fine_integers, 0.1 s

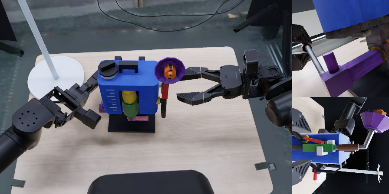R 498 -123 196, 7 98 -21, 100 -7 1, 60. L 646 120 78, 82 -52 -25, -4 38 -92, 19. Camera 19 0 906, 54 -3 -84, -5 -100 0
49792,-12274,19618,-14182,-13271,-11530,6021,64609,12013,7773,-6974,19061,-12395,1926

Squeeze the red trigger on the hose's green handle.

49799,-12282,19606,-14174,-13284,-11536,6162,64526,11945,7221,-7268,19384,-12312,0
